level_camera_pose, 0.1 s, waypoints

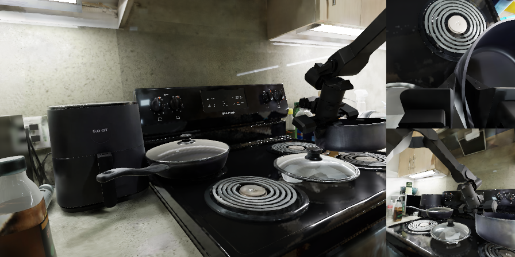R 409 145 681, 8 86 50, 97 -17 14, 7. Camera 219, -1 13 99, 100 7 0
R602536420508586550597483514007

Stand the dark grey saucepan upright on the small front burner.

R609538411510586550598484509000
